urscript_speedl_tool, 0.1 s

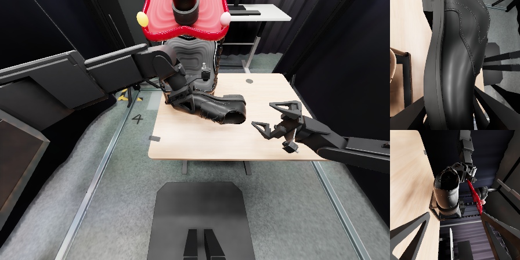R 239 306 242, -92 -11 39, 12 -99 2, 99. L -10 308 290, 44 88 -19, -8 -17 -98, 50. Base. Camera 449, 0 86 51, 100 0 0

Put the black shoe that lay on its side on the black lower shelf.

speedl(in_tool([0.000, 0.000, 0.000, 0.00, 0.00, 0.00]), a=5) # right
rq_move(0) # right
speedl(in_tool([0.008, -0.005, -0.004, 0.02, 0.04, -0.03]), a=5) # left
rq_move(226) # left
set_base([0.000, 0.000, 0.00])
